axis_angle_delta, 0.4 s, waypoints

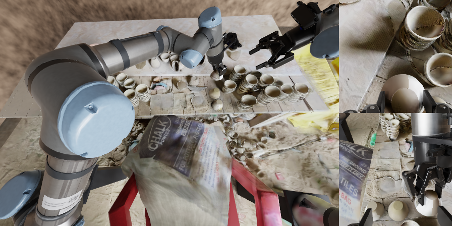R 576 -255 225, -9 74 -67, 99 13 0, 87. L 644 -161 90, 14 -41 -90, -87 -48 8, 54. Camera 138 39 584, 40 10 -91, 11 -99 -6

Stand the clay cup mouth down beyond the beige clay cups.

right position: 0.0 -0.6 1.5; rotation: 0.04 -0.94 0.34 0.1; gripper: 8.8
left position: 0.6 -0.5 -3.0; rotation: 0.56 -0.31 -0.77 9.3; gripper: 1.4
